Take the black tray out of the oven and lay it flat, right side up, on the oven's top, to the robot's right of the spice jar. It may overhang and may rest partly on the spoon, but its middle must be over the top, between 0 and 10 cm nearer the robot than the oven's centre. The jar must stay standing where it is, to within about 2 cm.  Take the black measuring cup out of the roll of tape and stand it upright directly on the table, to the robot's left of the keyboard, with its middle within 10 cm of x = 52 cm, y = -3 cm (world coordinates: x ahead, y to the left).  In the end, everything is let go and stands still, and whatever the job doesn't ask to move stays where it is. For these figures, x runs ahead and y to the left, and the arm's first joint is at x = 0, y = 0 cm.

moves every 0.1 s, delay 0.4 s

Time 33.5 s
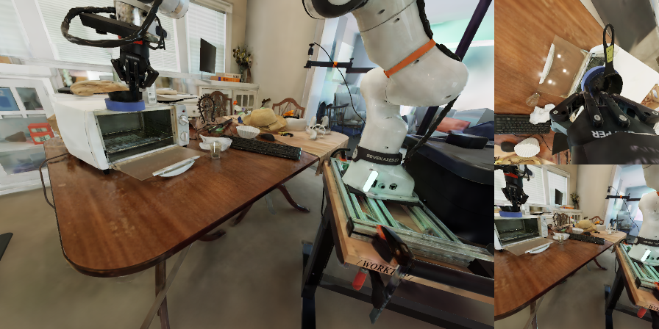C526 R411521396483598501402483508013e542450382

hold
hold
hold
hold
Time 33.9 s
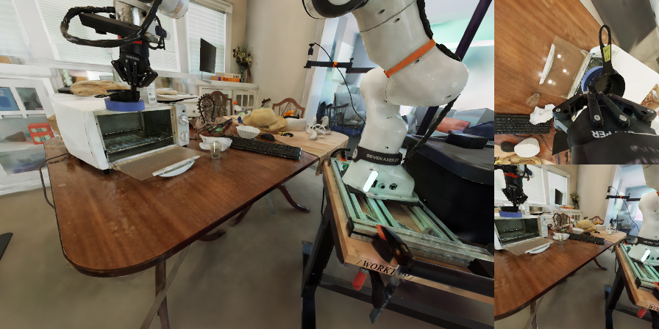C526 R411521396483599501402483508003e542450382

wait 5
R499493500
R499487500
R500476500
R500467500
R506459499
R511455499
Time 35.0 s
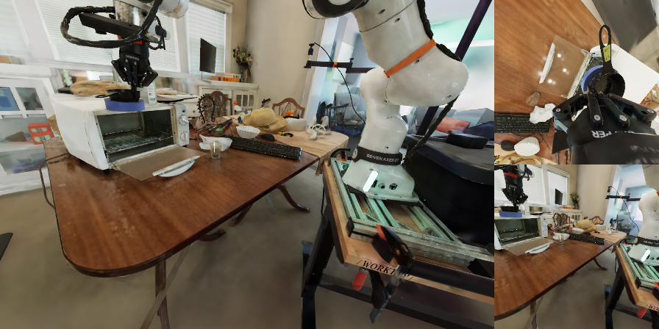C526 R411521396483598502402483508003e542450382

R510467499
R507480499
R503493499
hold
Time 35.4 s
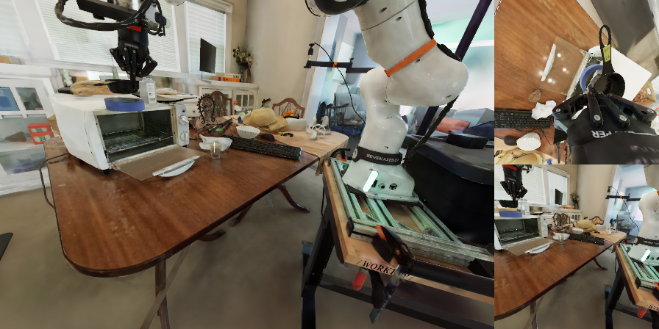C526 R412512397482598502402482507003e543449382

R500503499
R500502499
R499502499
R498501499
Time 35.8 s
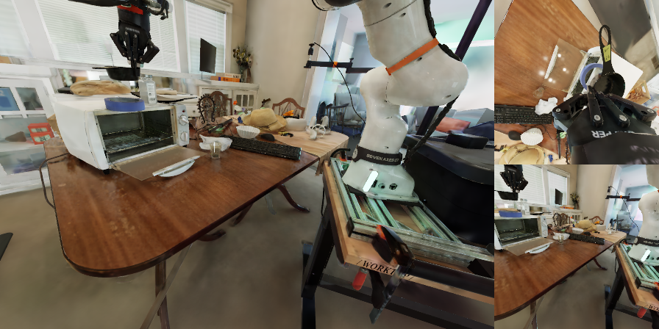C526 R414505397482598502402482507003e545446383

hold
hold
hold
R498499500
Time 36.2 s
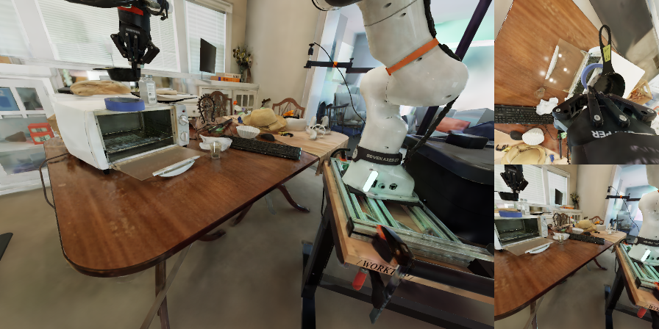C526 R414505396483598502402483508003e545446383

R498499500
R498499500
R498499500
hold
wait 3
